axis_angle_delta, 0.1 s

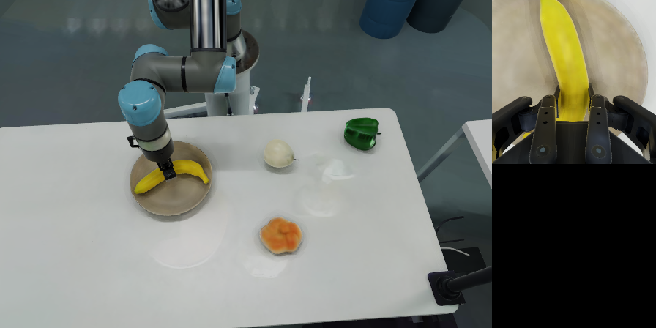R 508 -13 27, -1 0 -100, -77 -64 1, 34. Camera 883 277 854, -47 -10 -88, -23 97 1

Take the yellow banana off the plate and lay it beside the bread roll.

position: 0.1 0.2 2.1; rotation: -0.23 0.97 0.00 0.1; gripper: 1.0
